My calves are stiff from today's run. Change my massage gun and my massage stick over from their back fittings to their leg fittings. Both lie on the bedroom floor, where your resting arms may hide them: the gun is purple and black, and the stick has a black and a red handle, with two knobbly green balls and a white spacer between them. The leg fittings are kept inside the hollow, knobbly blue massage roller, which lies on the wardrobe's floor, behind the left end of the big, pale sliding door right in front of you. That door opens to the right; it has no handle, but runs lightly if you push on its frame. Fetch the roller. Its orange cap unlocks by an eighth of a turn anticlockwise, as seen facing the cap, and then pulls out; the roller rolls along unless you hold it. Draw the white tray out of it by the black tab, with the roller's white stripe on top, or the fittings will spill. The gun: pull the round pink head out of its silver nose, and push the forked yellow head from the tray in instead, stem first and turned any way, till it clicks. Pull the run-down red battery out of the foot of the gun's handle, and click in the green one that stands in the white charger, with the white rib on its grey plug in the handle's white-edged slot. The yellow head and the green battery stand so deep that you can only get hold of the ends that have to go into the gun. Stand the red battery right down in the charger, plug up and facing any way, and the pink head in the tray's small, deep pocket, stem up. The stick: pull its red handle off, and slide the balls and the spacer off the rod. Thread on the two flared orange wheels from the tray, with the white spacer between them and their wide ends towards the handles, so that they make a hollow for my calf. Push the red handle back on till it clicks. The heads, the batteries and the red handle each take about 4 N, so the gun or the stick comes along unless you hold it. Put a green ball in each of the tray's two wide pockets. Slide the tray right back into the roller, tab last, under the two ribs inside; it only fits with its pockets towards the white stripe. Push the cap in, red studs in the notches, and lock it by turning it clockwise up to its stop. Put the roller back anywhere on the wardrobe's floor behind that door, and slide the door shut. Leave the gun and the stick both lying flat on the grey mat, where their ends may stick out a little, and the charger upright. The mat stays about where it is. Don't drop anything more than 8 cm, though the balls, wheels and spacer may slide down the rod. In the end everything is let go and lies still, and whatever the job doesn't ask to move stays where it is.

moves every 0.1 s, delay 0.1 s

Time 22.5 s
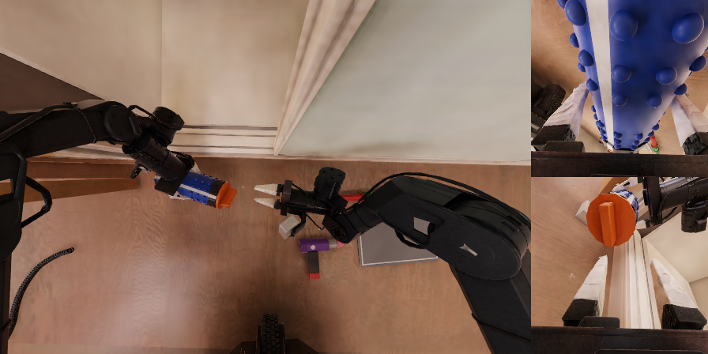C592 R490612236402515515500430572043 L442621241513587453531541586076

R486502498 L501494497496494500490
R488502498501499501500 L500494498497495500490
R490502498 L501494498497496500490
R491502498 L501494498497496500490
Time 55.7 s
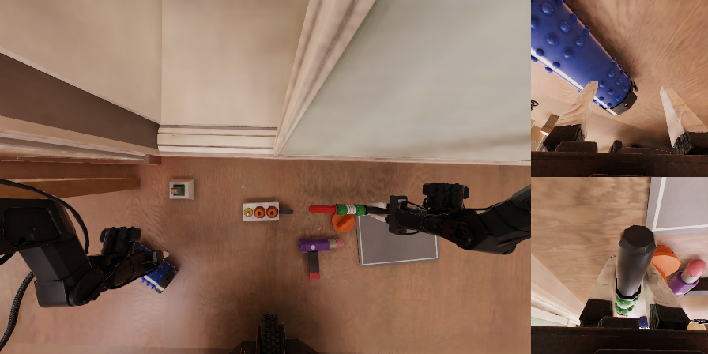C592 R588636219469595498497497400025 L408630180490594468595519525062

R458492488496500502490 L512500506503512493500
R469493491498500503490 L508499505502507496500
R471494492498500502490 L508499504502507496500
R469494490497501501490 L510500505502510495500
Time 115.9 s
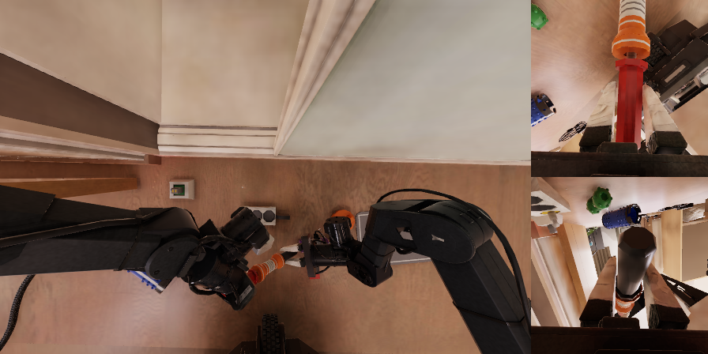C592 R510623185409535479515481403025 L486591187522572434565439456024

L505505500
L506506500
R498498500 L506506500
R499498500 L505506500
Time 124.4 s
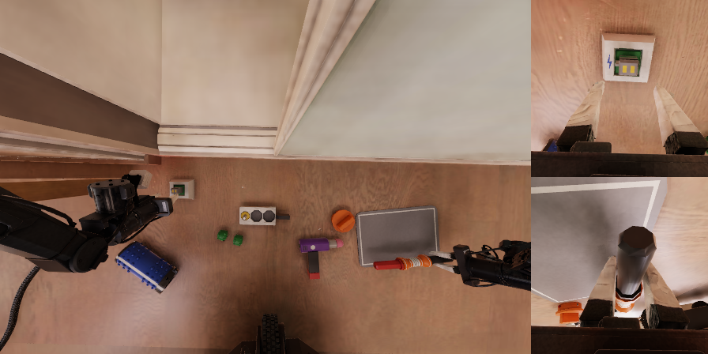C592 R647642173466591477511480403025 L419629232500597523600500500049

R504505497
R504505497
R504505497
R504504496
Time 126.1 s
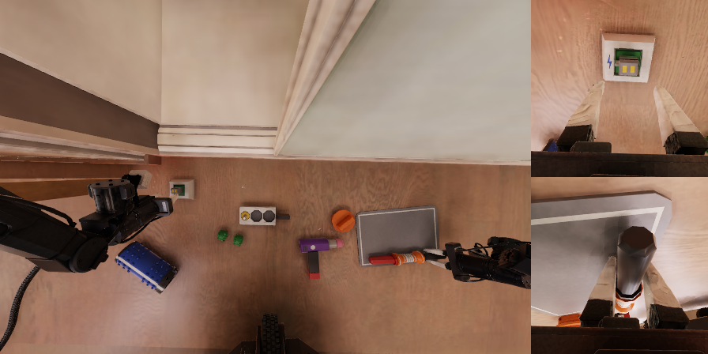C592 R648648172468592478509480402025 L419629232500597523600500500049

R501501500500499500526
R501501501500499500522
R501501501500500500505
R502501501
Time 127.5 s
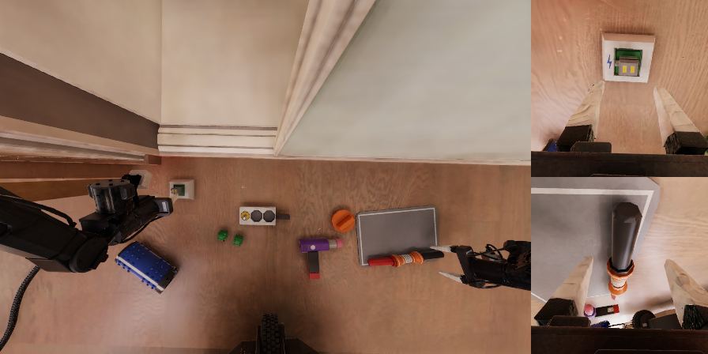C592 R648639172471592473521479404075 L419629232500597523600500500049

R471497506499480503500
R471497506500480503500
R471496505500480503500
R471496505500480503500
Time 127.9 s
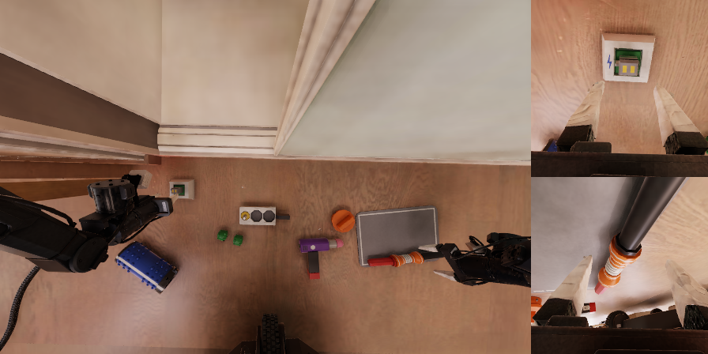C592 R639639173477591465546478414075 L419629232500597523600500500049

R471496505500481503500
R471496505499481503500
R471496505499480503500
R471497505500480503500
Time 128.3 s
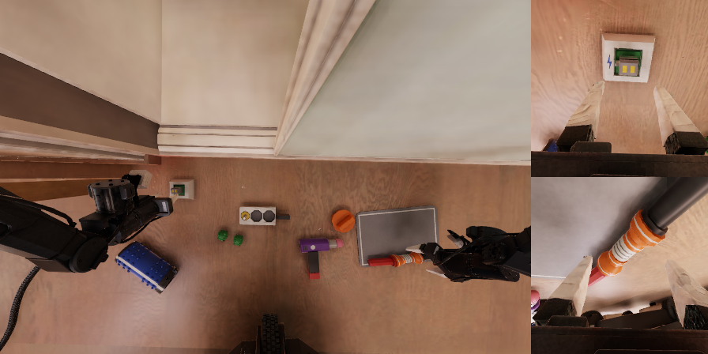C592 R629638174485589458569479430075 L419629232500597523600500500049

R471496505500480503500
R471496504500480503500
R471496504500480503500 L499511505
R471496504499480503500 L499521509499500500500
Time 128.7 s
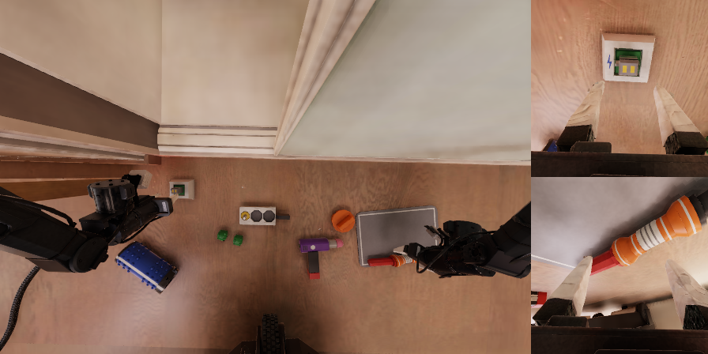C592 R619638175495589455586481453075 L419629233500597524600500500049

R471496504499480504500 L499528508
R471497504500480504500 L499531504
R472497503500480503500 L499521500498500500460
R471496502499480503500 L499511496498500500460
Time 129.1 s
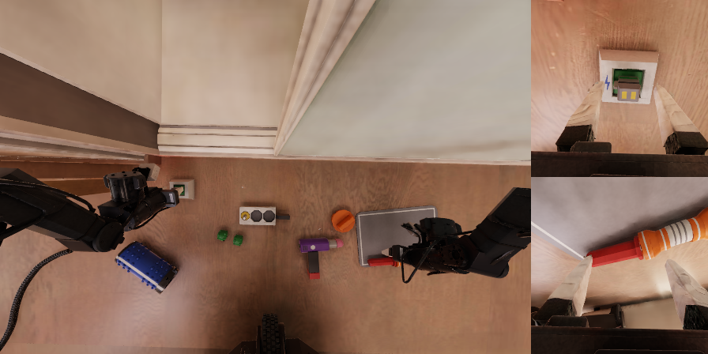C592 R610637176505588454596483479075 L419638237500597524600500500043

R471496503499480504500 L499503496499500500463
R471497503499480504500 L500501499500500500476
R472497503500480503500 L500492499500500500476
R471497502499480504500 L500485499500500500476
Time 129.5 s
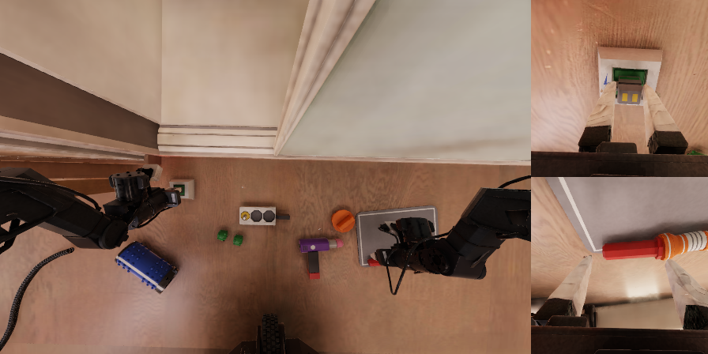C592 R601637176515588455599486504075 L419639236500597522600500500025

R471496502499480504500 L499479498
R472497503499481503500 L500476501
R472497502499481503500 L510474503500505500490
R472497502499480504500 L520474504500511500490
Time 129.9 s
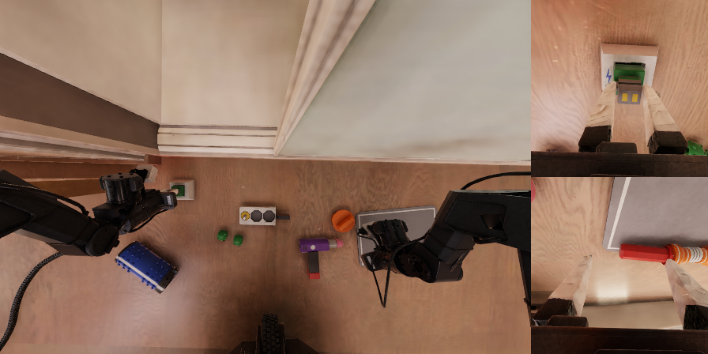C592 R590636178525588460593489534075 L419633235500598522600500499025

R472497501499480504500 L533478505501515499490
R473497500499481503500 L538483505501517499490
R481498499499488502500 L528490502500512499490
R483499498499488502500 L527494501500511499490
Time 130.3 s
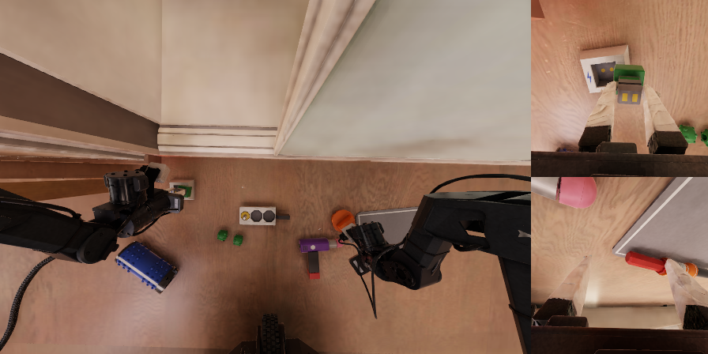C592 R581635180531589468582492557075 L430627236504598521598500480025

R483498500499485502500 L531496502500514500490
R482498499499488503500 L532496501500513498490
R482499500499488503500 L533497501500513498490
R482499502499485502500 L534499500500515499490
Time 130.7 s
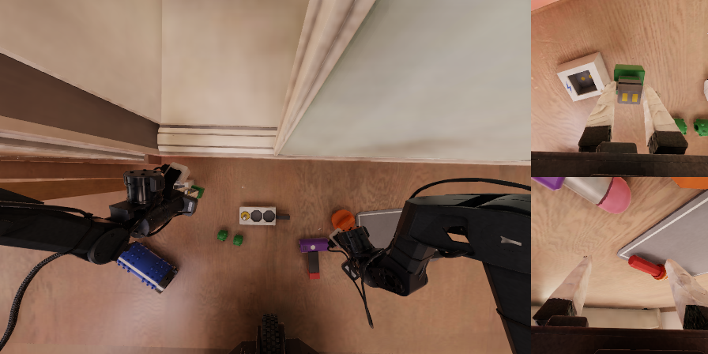C592 R575634180535590473571494570075 L440626236508598520593500464025

R481499501499487502500 L534499500499513499490
R481499500499488502500 L533501498499512499490
R481499500499486502500 L536503496499514499490
R482499499499487502500 L535502496500513499490
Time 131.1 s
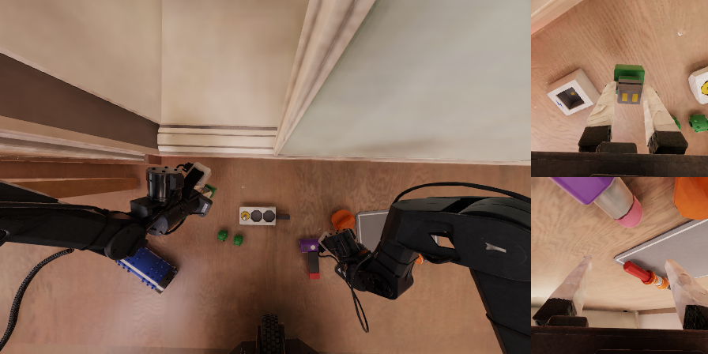C592 R569634181538590480557495582075 L452625237511598518585500448025

R482499499499487502500 L536503495500514499490
R482499500498486502500 L537504495500515500490
R482499500498487502500 L536504496499513499490
R482499500499487502500 L537505495499514499490
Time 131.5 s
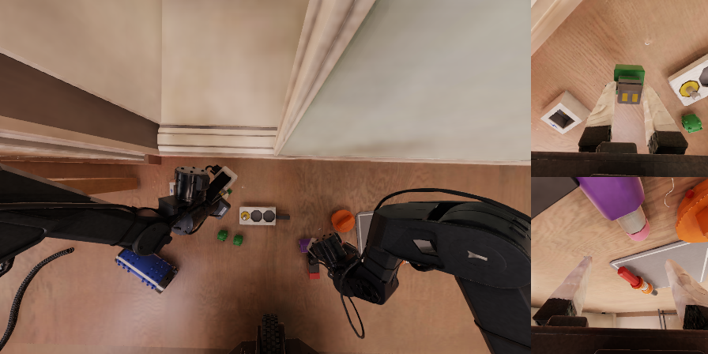C592 R562634181539591486541497591075 L465626236515598516574500433025

R481499500499485502500 L538505495500515500490
R482499499499487502500 L536505494500513499490
R481499500499487502500 L537505493500514499490
R481499501499485502500 L537505493500516500490
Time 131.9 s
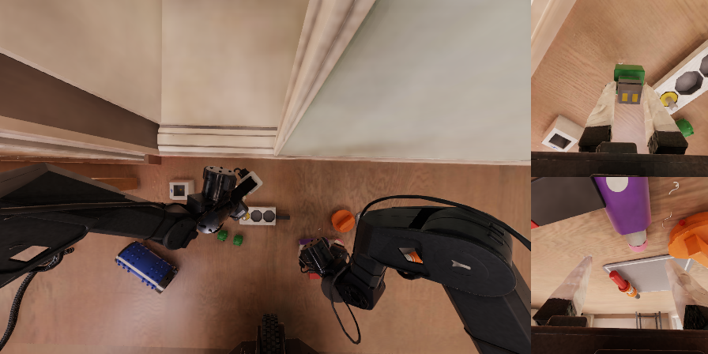C592 R556634182540591492523498597075 L478628235517598513560500420025

R482499500499487502500 L535504493500513499490
R485501499500489502500 L532506493500512499490
R488503500500490502500 L528508493500512500490
R489503500499491501500 L526508494500511499490
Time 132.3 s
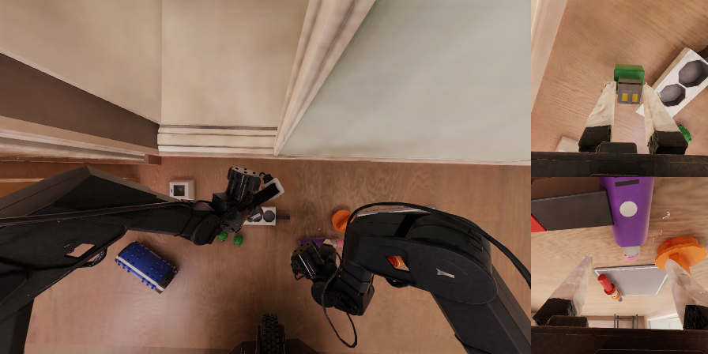C592 R550634183539592499505499600075 L490629233520598511545501411025

R493502499499494501500 L518506495500508499490
R496503500500496501500 L512508496499505500490
R499505499 L510509497499504500490
R500506498499498500500 L509509497500504499490
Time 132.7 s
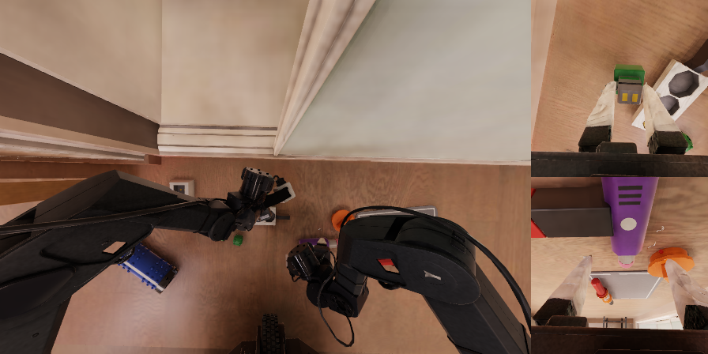C592 R547635183538593502498499600075 L496632232521597509536500407025

R500505499 L507508496500504499490
R501504500500498500500 L506507497
R501503500 L505506499
R501503499 L504506499500502500490
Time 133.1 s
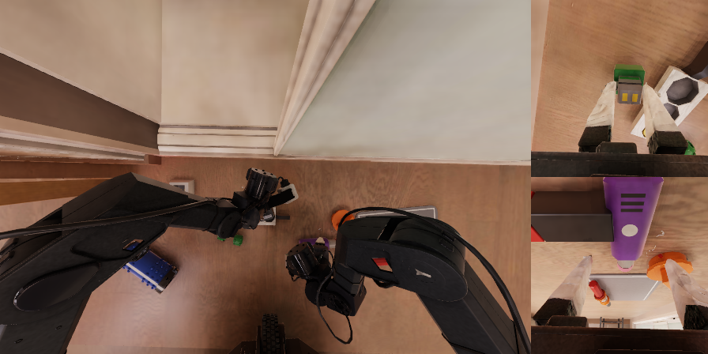C592 R546637183537593503495499600075 L499635232522597508533500406025

R502503499499498500500 L504506498500503500490
R501503500 L504505498
R501502500 L503503498
L502502498
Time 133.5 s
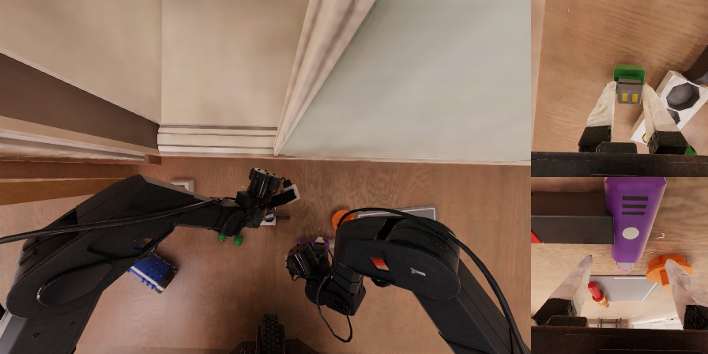C592 R547638183537593503494499600075 L500637232522597508531501405025

hold
hold
hold
hold
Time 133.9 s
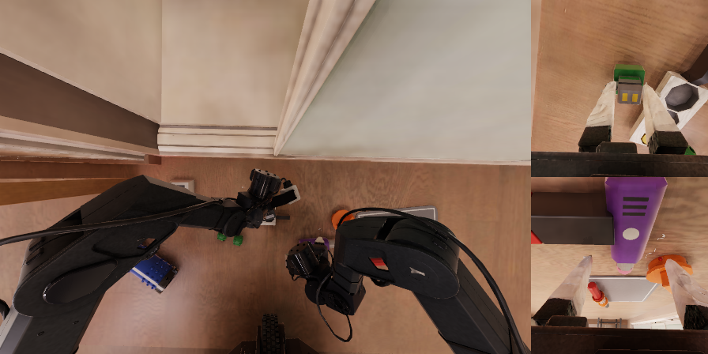C592 R547638183537593503494499600075 L500637231522597508531500405025

R503508500 L501503501500502500490
R507516500499499500500 L503508502
R510521500 L502509501
R510522499 L500509499
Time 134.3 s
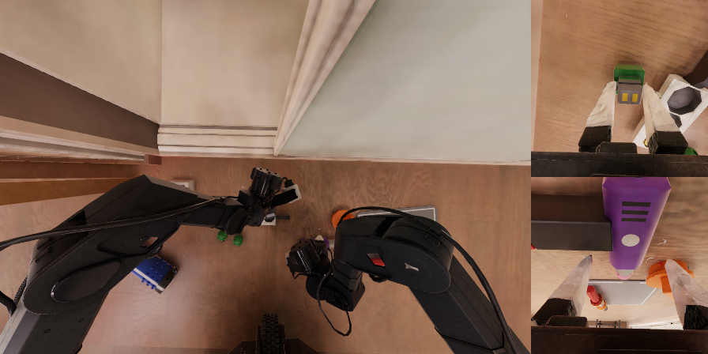C592 R548642183537593503493500600075 L501638232522597508530501405025

R509522499 L499505498499501500526
R509522498 L499503499500501500526
R506513498499501500460 L500501500500501500522
R503505498499500500460 L499501499500500501505
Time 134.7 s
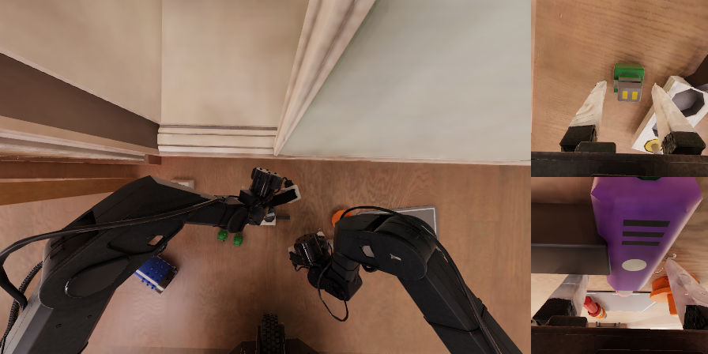C592 R551650183537593502493500600069 L501640232522597507529500404046

R500500500500500500460
R499500500500500500460
R499500500500500500460
R499500500500500500460
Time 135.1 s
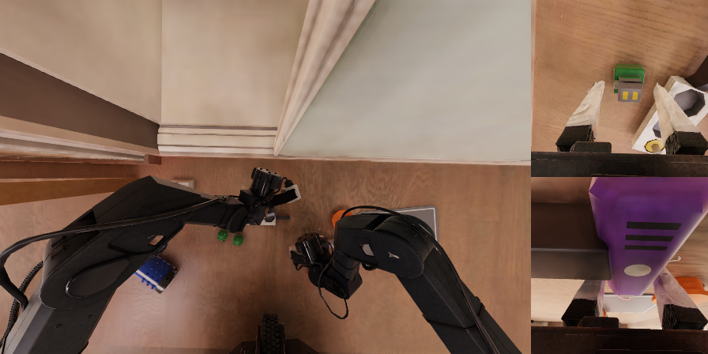C592 R552650183537593502493501600044 L501640232522597507529500404049

L496486495500501499500
L493473490
L493472491500502499500
R497483503501499501490 L492469488502504495513
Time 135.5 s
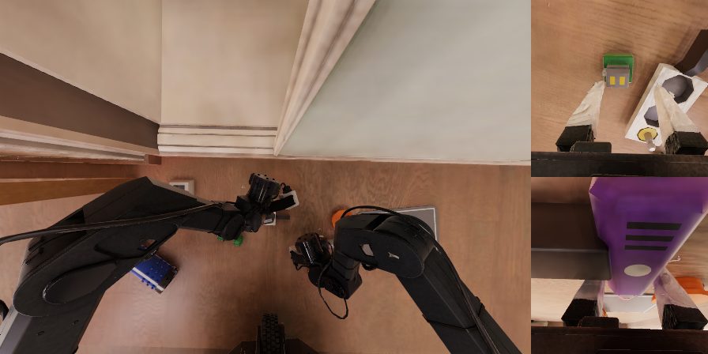C592 R552650183537593502493501600044 L499636227522597505527499404049

R494466505501498502490 L486468478502506493513
R487464509501496505490 L480472468501508491508
R481472515502495507490 L480476470501507490500
R483480516503495506490 L480481477501505491500
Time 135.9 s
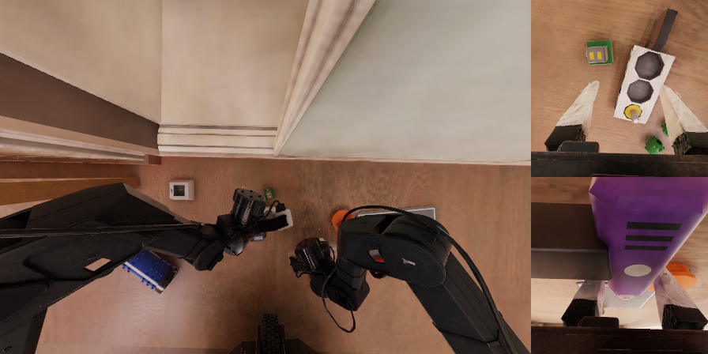C592 R549642185533594504490500599044 L495626218532594505518499402061

R479483518503493507490 L478485485501504490500
R474486521504492509490 L477486490502503488500
R472488523505492510490 L476488494503502489500
R472487525506493511490 L477494499502502489500
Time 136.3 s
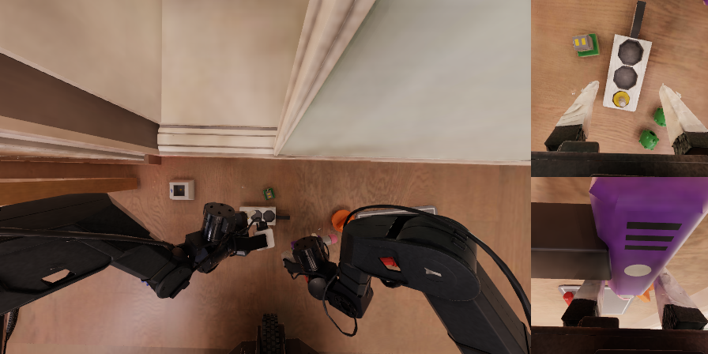C592 R540637192523597511480494598044 L489621211547588504512498401061

R472486525505493510490 L480499504501501488500
R472485525506493510490 L479503508502500488500
R471484526507492511490 L479509510502499488500
R470483527507493512490 L479517512501498488500
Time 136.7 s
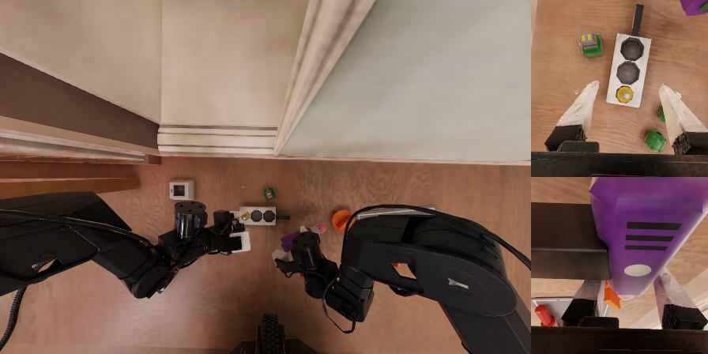C592 R530633200508598519470484594044 L482620213563577505509499400061

R472484526506493511490 L480521511500499489500
R472483527507493511490 L480525514501498488500
R472483528508493512490 L479527516501498487500
R475484525507494511490 L480527514501498489500
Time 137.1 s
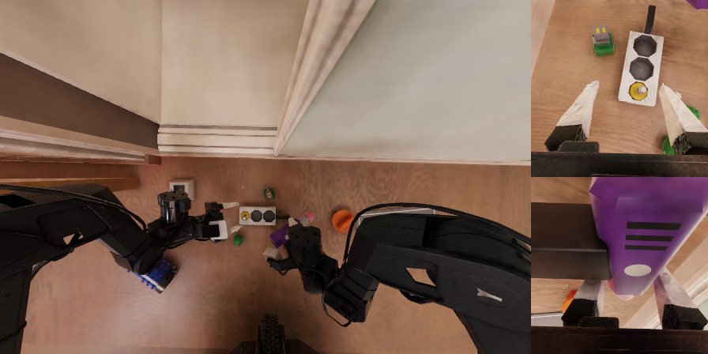C592 R519628209491596527463472588044 L476626218577563507510498401061

R475484526508494511490 L481523517501498488500
R472483527509493512490 L481519520501497486500
R476485523508495511490 L483516519502497489500
R476486523508494512490 L488511519503499490500
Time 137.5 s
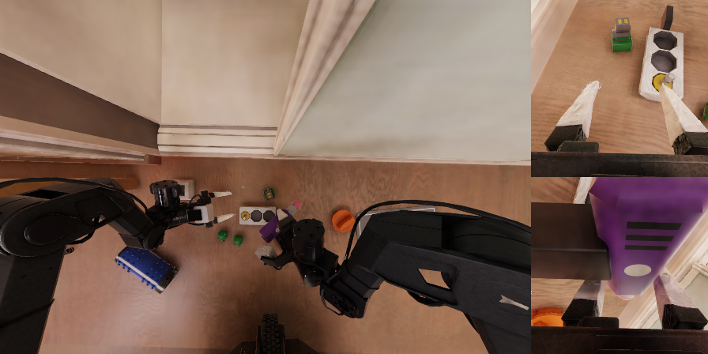C592 R510623218475591534459458581044 L469632226587548510513498401061

R473486525509492513490 L494505522503500488500
R481489522507495510490 L497503519503499491500
R481489524509495510490 L503503516503499495500
R477488525511492513490 L513502513502500494500
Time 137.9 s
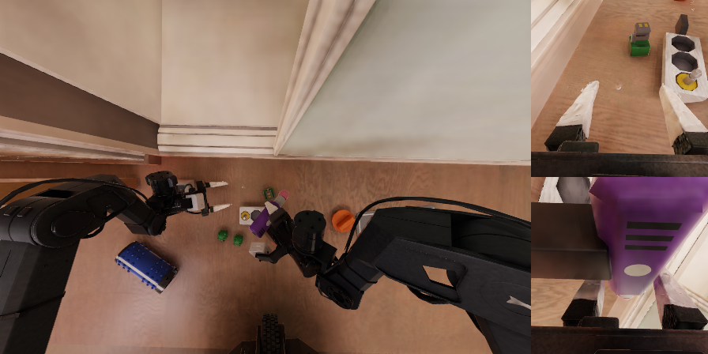C592 R501620225459583538458446573044 L467634233593536513514500401061

R473488527512491515490 L512500510502501495500
R474490526512491515490 L506500504
R476492524512491515490
R477493522512491514490
